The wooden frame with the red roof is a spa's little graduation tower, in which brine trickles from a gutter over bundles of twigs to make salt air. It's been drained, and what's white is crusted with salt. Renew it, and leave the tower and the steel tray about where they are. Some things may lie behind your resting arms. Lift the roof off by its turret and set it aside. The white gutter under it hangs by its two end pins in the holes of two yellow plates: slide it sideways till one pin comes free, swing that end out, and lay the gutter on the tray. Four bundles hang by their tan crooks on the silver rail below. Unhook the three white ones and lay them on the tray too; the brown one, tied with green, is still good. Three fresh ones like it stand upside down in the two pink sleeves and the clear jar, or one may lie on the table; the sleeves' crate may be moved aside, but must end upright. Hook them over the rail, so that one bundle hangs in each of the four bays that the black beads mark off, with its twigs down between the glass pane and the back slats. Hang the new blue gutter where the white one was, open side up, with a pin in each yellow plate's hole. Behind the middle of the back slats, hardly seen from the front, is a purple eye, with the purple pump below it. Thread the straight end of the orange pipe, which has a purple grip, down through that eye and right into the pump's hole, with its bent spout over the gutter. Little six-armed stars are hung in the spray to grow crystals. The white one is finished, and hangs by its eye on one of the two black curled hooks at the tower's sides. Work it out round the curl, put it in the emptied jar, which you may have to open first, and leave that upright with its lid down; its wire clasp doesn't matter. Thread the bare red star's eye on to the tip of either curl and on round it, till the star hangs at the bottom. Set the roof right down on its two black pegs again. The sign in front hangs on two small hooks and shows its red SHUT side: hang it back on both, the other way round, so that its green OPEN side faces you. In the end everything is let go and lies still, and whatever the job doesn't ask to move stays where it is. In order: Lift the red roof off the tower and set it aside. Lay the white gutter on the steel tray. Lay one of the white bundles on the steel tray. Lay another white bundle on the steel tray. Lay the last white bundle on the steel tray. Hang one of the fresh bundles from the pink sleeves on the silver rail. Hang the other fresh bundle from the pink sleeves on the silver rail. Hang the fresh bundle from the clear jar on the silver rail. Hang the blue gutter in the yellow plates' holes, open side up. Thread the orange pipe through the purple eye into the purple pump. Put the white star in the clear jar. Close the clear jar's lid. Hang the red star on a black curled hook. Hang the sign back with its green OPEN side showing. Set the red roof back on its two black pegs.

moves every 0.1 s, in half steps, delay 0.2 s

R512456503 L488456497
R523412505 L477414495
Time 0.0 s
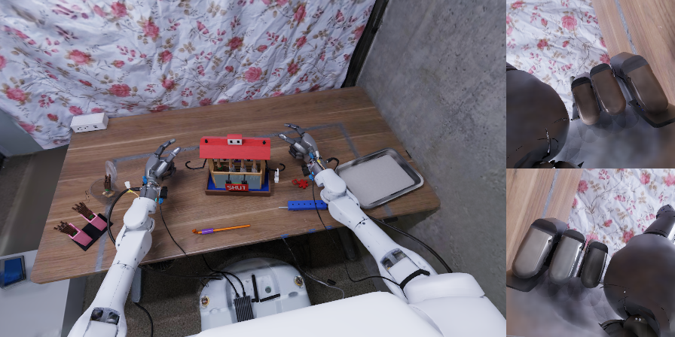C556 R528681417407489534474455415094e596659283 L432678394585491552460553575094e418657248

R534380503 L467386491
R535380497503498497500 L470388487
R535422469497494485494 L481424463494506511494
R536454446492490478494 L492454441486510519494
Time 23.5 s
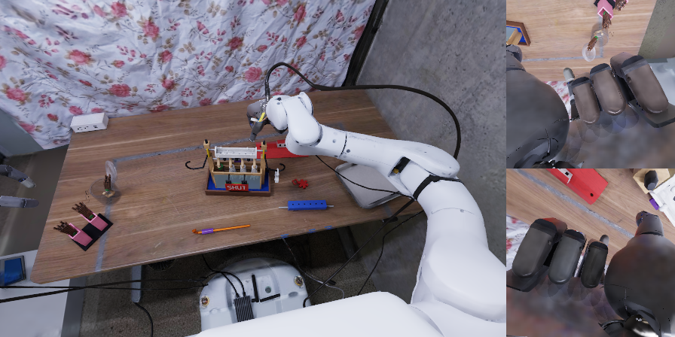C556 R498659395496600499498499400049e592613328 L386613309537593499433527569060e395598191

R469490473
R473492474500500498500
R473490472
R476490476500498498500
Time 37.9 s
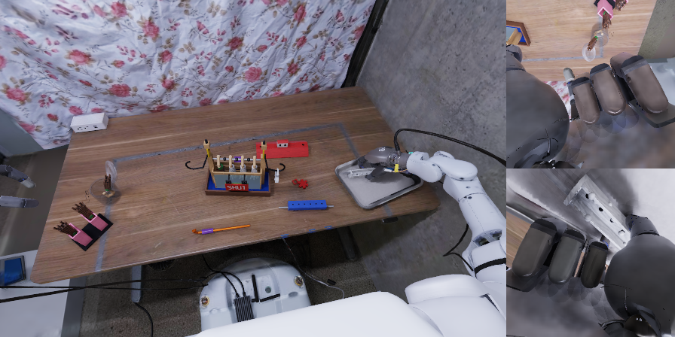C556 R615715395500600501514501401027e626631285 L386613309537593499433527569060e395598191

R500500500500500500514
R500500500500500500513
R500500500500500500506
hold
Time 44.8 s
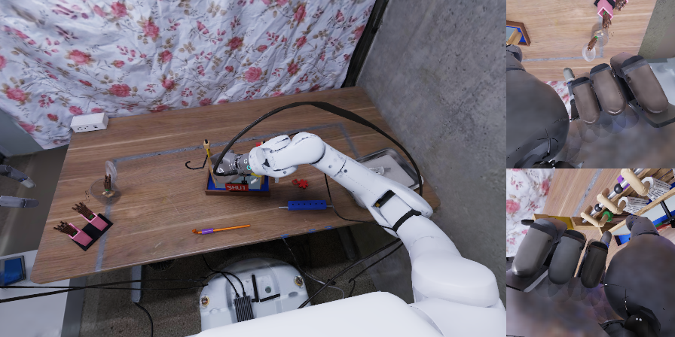C556 R480674370502571570600500498027e589637316 L386613309537593499433527569060e395598191

R496498501
R498498502
hold
hold
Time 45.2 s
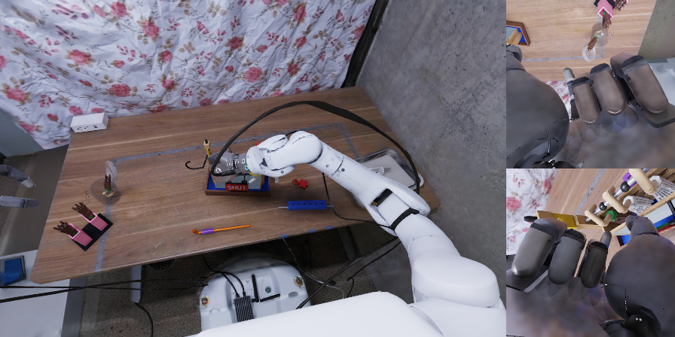C556 R479673371501571571600500499027e588637317 L386613309537593499433527569060e395598191

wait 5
R503514513
R506524522
R508528522500502500500
R506524518
R505516507
R503514505
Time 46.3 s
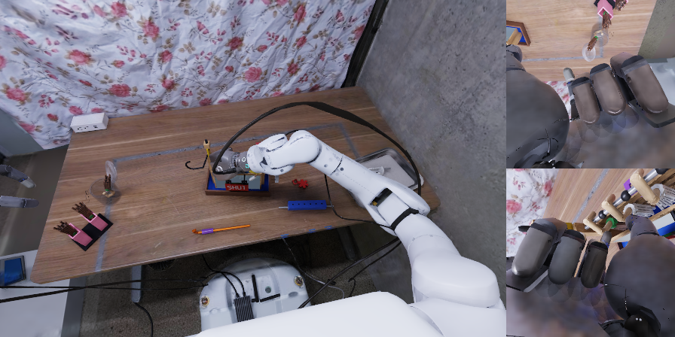C556 R480677375501570572600500498027e588637316 L386613309537593499433527569060e395598191

R503514507
R502516509
R502516509
R502514509
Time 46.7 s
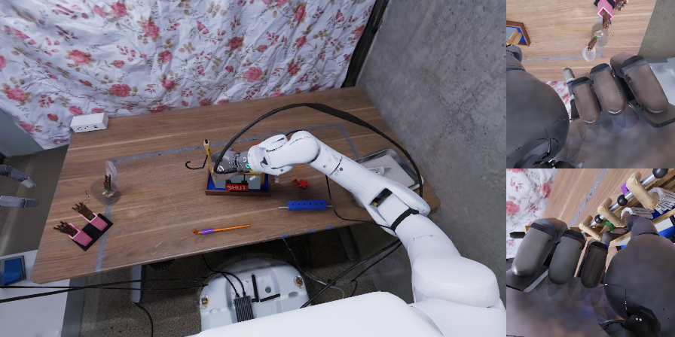C556 R480679377501570572600500498027e588637316 L386613309537593499433527569060e395598191

R500512510
R501508506
hold
hold
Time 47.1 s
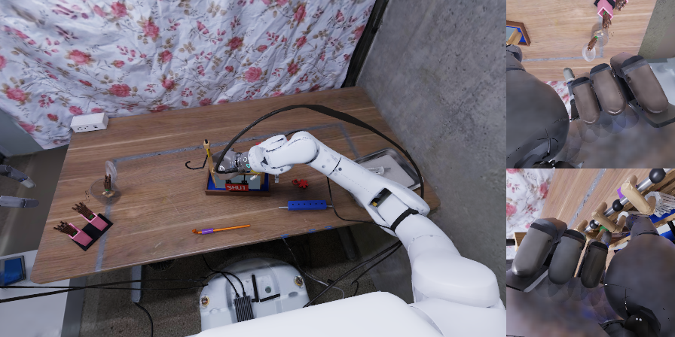C556 R480682379502570571600500498027e588637316 L386613309537593499433527569060e395598191

hold
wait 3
R498500500500500500474
R500500500500500500474
hold
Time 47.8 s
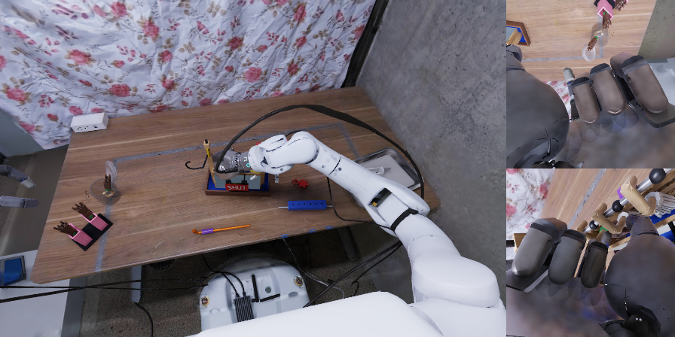C556 R480682379501570571600500498007e588637316 L386613309537593499433527569060e395598191

hold
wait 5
R498486498
R499472494502498498496
R499466484516498499496
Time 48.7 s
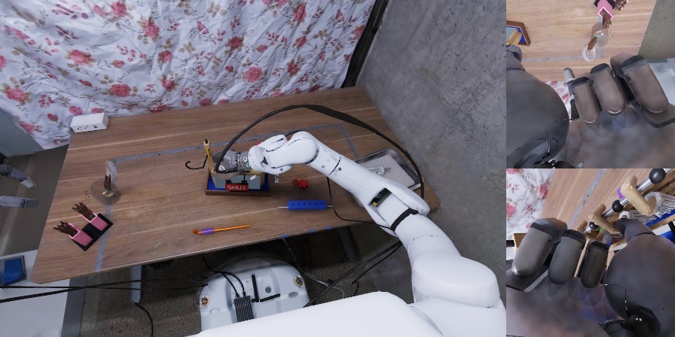C556 R480681378502571571600500498007e588637316 L386613309537593499433527569060e395598191

R497466475529500500496
R498460461527498500496
R499448459523498499496
R498428471512498501496
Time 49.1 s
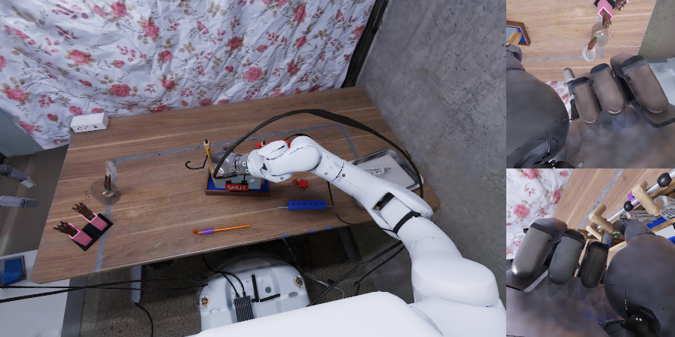C556 R480674375502559581600499498007e590638315 L386613309537593499433527569060e395598191

R497418477
R504418470495502503496
R506428452489504504496
R532452464490508510496
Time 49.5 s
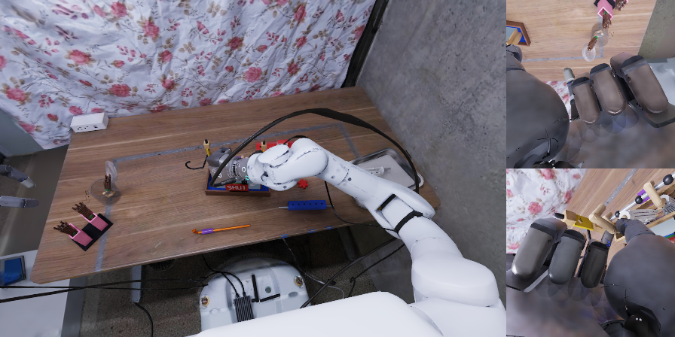C556 R481660367502558581600500498007e591637315 L386613309537593499433527569060e395598191

R556464486492514519496
R571482493492518517496
R572486489490518516496
R574486487490518518496
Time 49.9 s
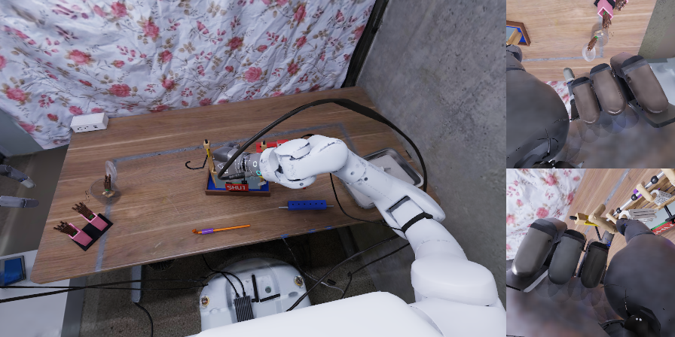C556 R489653362502564577599509490006e598637311 L386613309537593499433527569060e395598191

R572486491492518517496
R573490491490518516496
R576490490490518518496e578486421
R573492493492518517496e571484419
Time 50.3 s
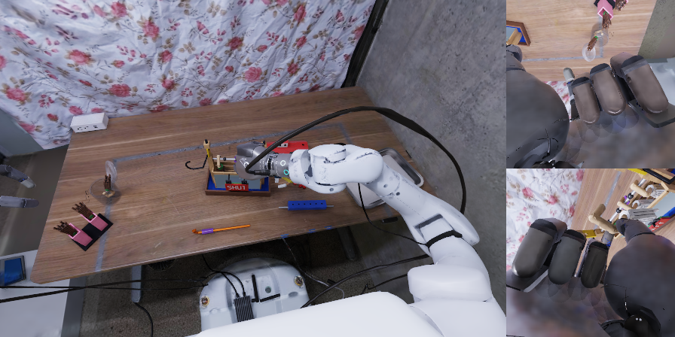C556 R502649359501570571595521478006e612637299 L386613309537593499433527569060e395598191

R575496492490518516496
R578496488488518518496
R575498494491518514496
R575500494490520516496
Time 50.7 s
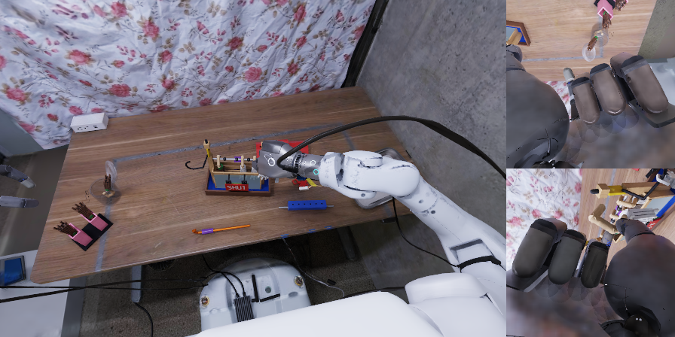C556 R516647357499575566589532466006e623636284 L386613309537593499433527569060e395598191

R577500492489520520496
R571504493490518516496
R573506495488518516496
R576506498488520520496
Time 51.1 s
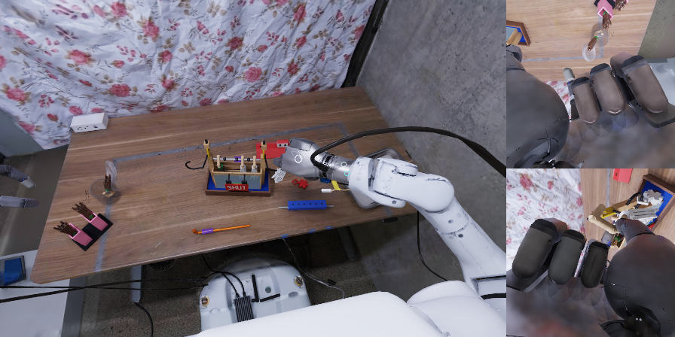C556 R529646356497579562579539454006e626640266 L386613309537593499433527569060e395598191

R573508502490518516496
R573512502490518516496
R576514500488520520496
R571516501488518518496
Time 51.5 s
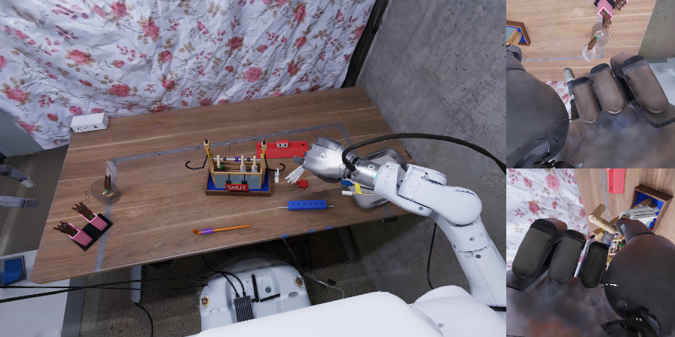C556 R542646355493582557568545443006e625644252 L386613309537593499433527569060e395598191

R571520503488518516496
R575522504488520518496
R569522505490518516496
R568524507490518516496
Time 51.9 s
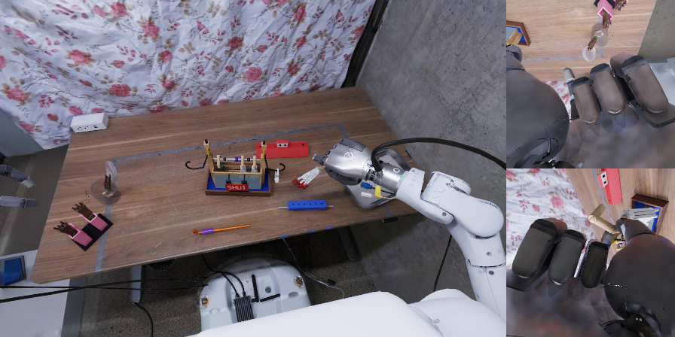C556 R555649356489585551554549431006e622646242 L386613309537593499433527569060e395598191

R570528507488518518496
R568530507488518518496
R568532508490516518496
R568534508490516518496
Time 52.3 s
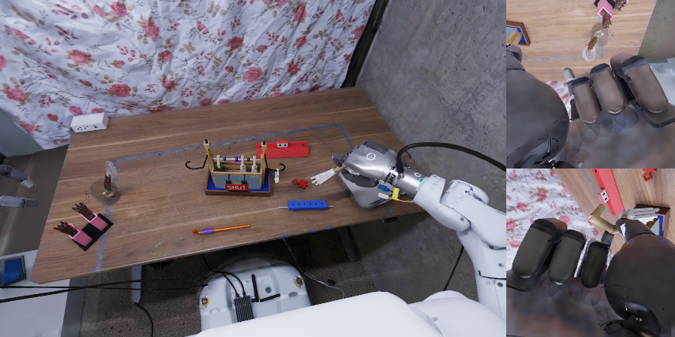C556 R568653358484587547539549423006e619648235 L386613309537593499433527569060e395598191

R570536509488518518496
R565536510488518518496
R567540512490518518496
R567542512490518518496
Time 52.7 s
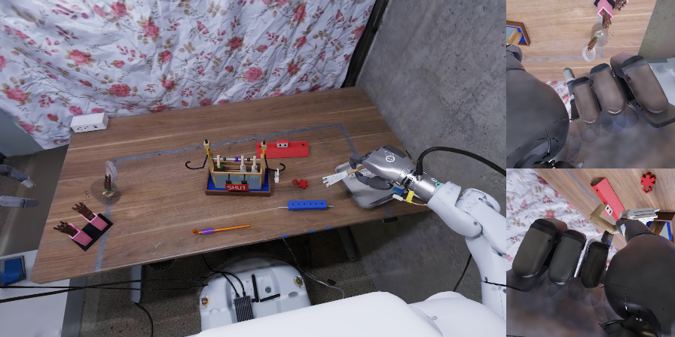C556 R580660360477587543524548416006e617649232 L386613309537593499433527569060e395598191

R565542514490516518496
R562542515490516516496
R564542518490518516496
R539526510494510511496
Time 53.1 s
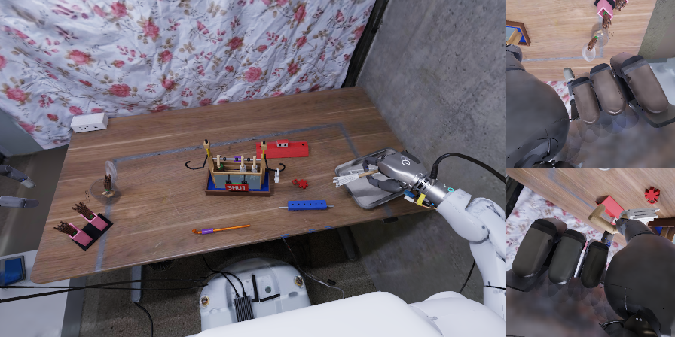C556 R593668362472587540508544411006e616649232 L386613309537593499433527569060e395598191

R539530510493510513496
R546536514492512517496
R558548517490516516496
R538530512494510511496
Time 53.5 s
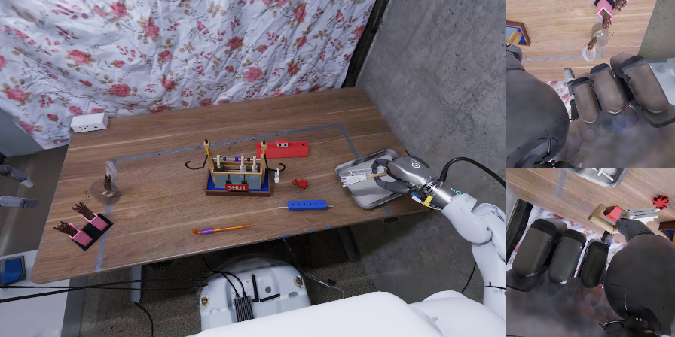C556 R602674365466586538496539408006e616650234 L386613309537593499433527569060e395598191

R536530514494510511496
R547536518493512515496
R557548520490516516496
R538532514494510511496
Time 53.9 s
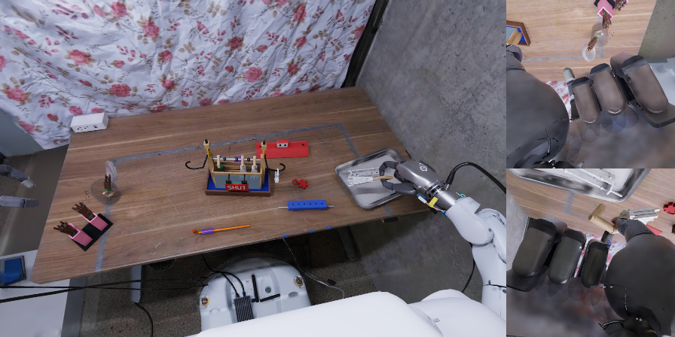C556 R611681368461584537485534407006e616651237 L386613309537593499433527569060e395598191

R534532513494510511496e510494519
R543538518493512515496e511494525
R552552515490514516496
R532534511494508509496
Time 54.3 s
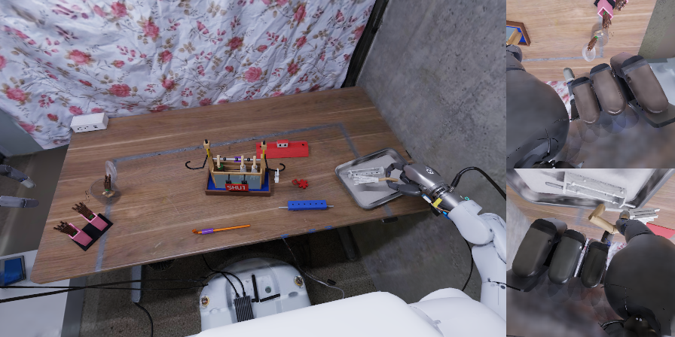C556 R620689371457583536474527407006e617651242 L386613309537593499433527569060e395598191

R513534507497504503496
R503538505
R502544500
R502534500
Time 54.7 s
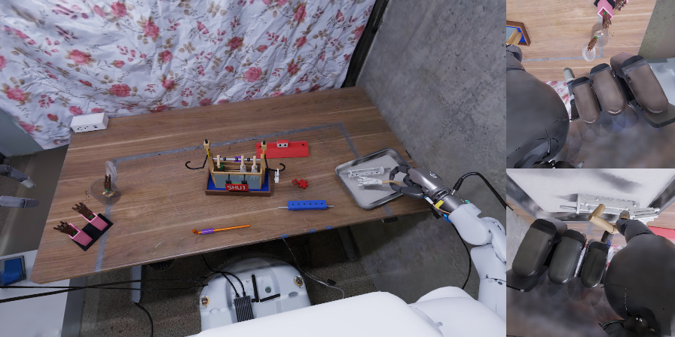C556 R625697372455582536469524408006e618651246 L386613309537593499433527569060e395598191

R502522502500500502496
R500518502
R500516502
R498516500
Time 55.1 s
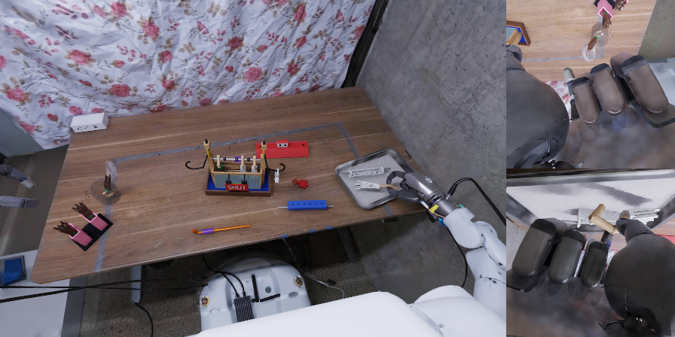C556 R625702372454581536468523408006e618651249 L386613309537593499433527569060e395598191

R498516500
R498516500
R500514502
R500514500
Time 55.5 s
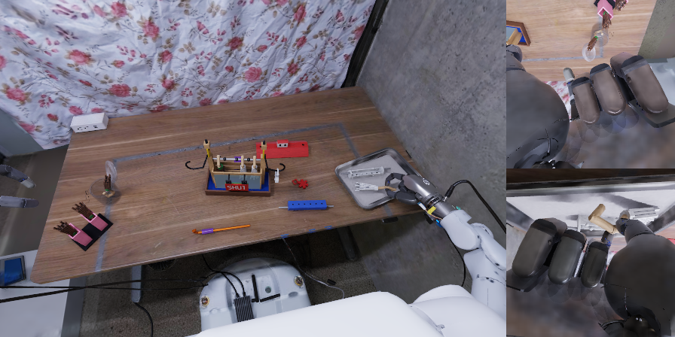C556 R625705373454581536468523408006e617652250 L386613309537593499433527569060e395598191

R498512498
R499512496
R499512496
R499512496
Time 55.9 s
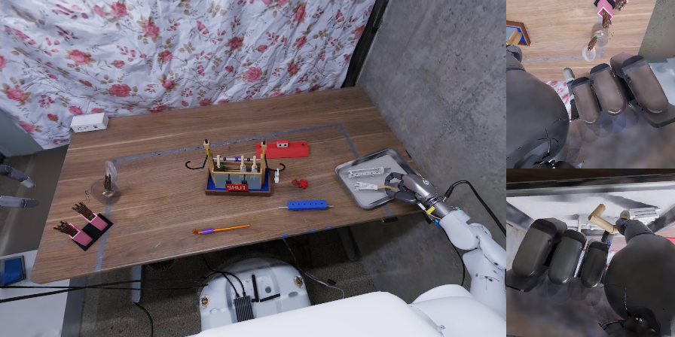C556 R625705373454581537468524408006e617652251 L386613309537593499433527569060e395598191

R499510496
R497510493
R497510493
R499510496
R499510496
R499510496
R499510496
R497510493
R497510493
R499510496
R499510496
R497510495
R497510493
R499510496
R499508496
R497510495
R497510495
R497508495
R499508496
R499508496
R497508495
R497510495498500500514
R499508496498500500512
R499508496498500500507
R499504496
R499504496
R499504496
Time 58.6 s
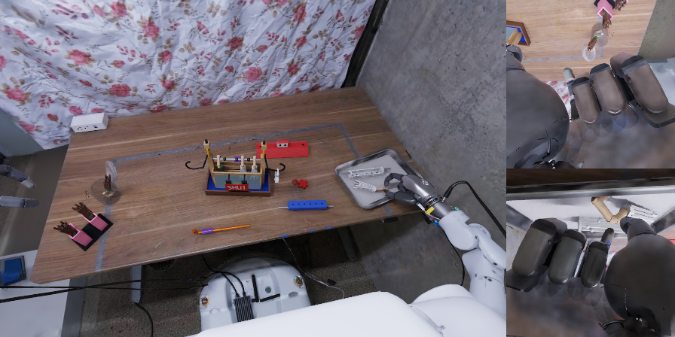C556 R625706373454581537468524408013e617652251 L386613309537593499433527569060e395598191

R498504498498498500516
R498502498498500500516
R500502498500500500508
hold
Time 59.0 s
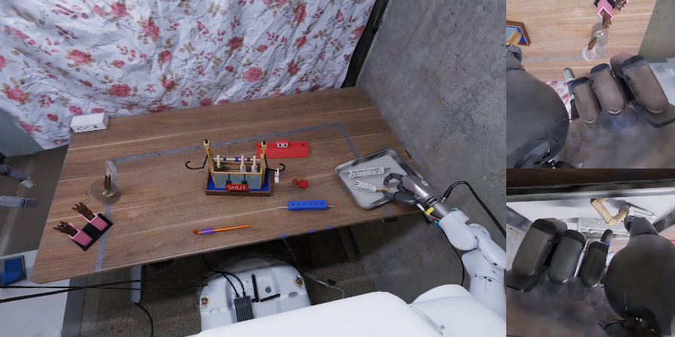C556 R625707373454581536468523408027e617652251 L386613309537593499433527569060e395598191

hold
hold
hold
R508462491
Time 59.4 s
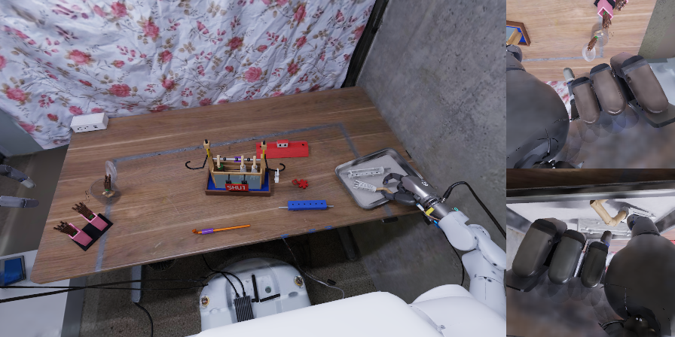C556 R625707373454581536468523408029e618651250 L386613309537593499433527569060e395598191

R514422485
R485430483504490489500
R451460479507482479500
R441478481506482483500
R439476487508484483500
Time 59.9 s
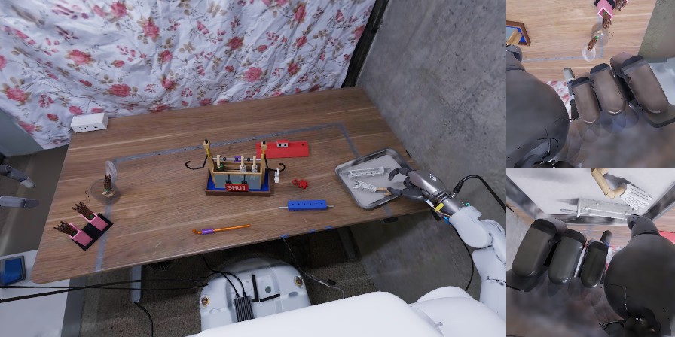C556 R622695370457583535476527407029e618650245 L386613309537593499433527569060e395598191

R434480486510482482500
R435480488510484484500
R433480488508482483500
R429480487508480481500e501494478
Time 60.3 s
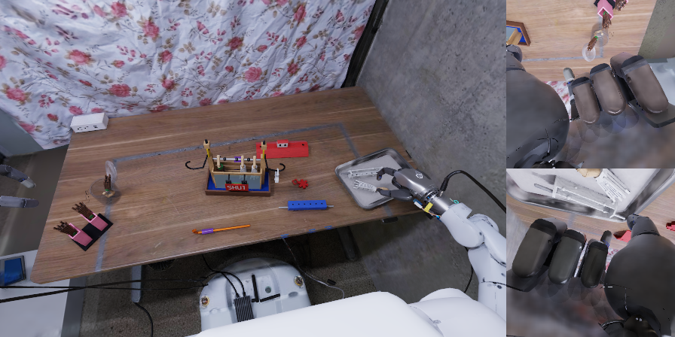C556 R610691368464586536490535407029e617650240 L386613309537593499433527569060e395598191

R433480488508482483500e502494480
R434484486508482481500
R429482487509482479500
R431480487508484483500
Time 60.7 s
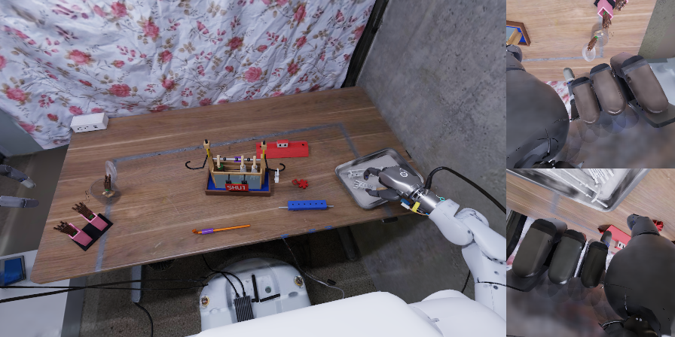C556 R598688365472589536507540409029e617650237 L386613309537593499433527569060e395598191

R431480487508482483500
R429482487508480481500
R431482487508482483500
R429482487508482483496
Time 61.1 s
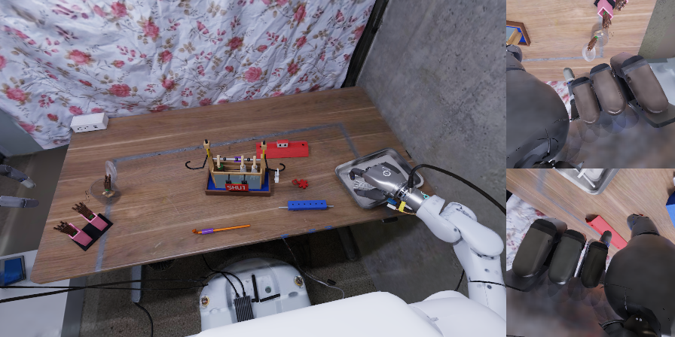C556 R584684363479590539524543413029e616650235 L386613309537593499433527569060e395598191

R427482486508482481500
R433482490508482483500
R430482491508482483500
R428482491509480479500
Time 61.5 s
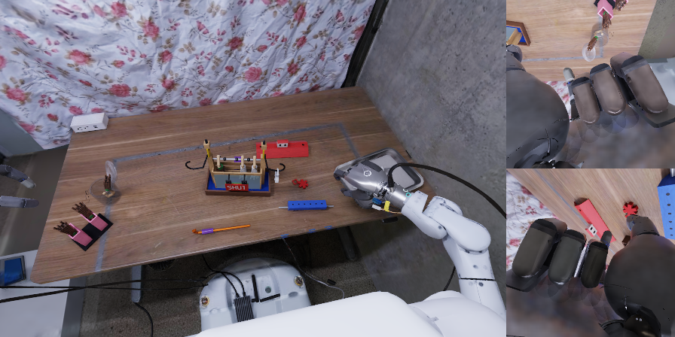C556 R571681361486590541539544419027e616651236 L386613309537593499433527569060e395598191

R428478493508482483500e512494521
R428478493508482483500
R426482492509480479500
R430482493510480484500
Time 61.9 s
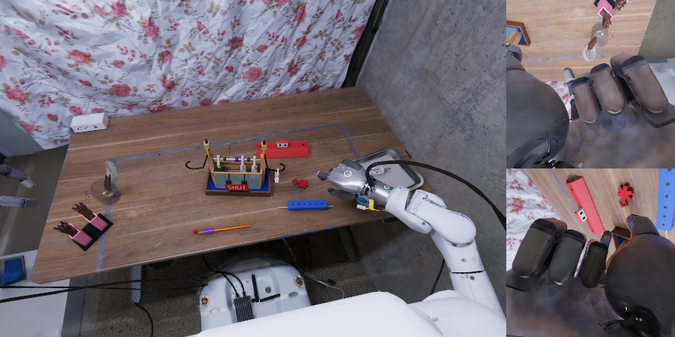C556 R559679359493589544554541426027e617650240 L386613309537593499433527569060e395598191

R429480497510482484500
R425482496508482481500
R425480496510480484500
R427482498510480482500
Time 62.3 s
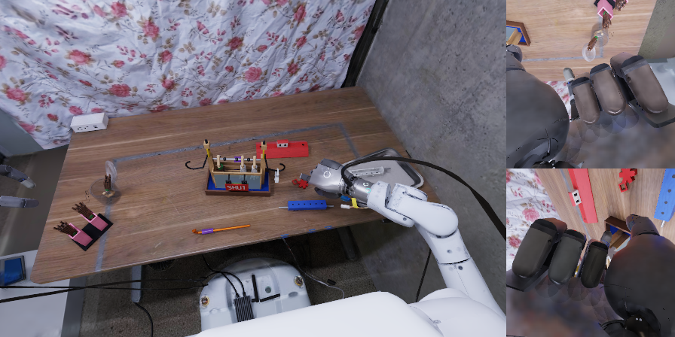C556 R546676358499588548568536436027e619650248 L386613309537593499433527569060e395598191

R424484500511480480500
R426482500510480484500
R426482502510482484500
R423484506510480482500
